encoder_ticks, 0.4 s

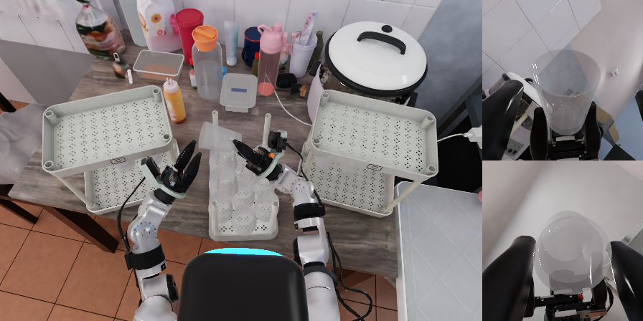R joints -62 -17 7 49 83 46 50, 393 13 316, 31 78 55, 63 27 -73, 49. L joints -29 9 25 -9 -70 41 -25, 362 98 327, 66 -55 52, -73 -27 63, 78. Camera -4 6 907, 51 -1 -86, 1 -100 2
1340,1854,2129,2604,2990,2570,2616,49,1722,2148,2329,1947,1249,2513,1769,78

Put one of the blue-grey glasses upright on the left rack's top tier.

1338,1855,2125,2586,3005,2570,2607,36,1718,2144,2324,1946,1248,2510,1771,78
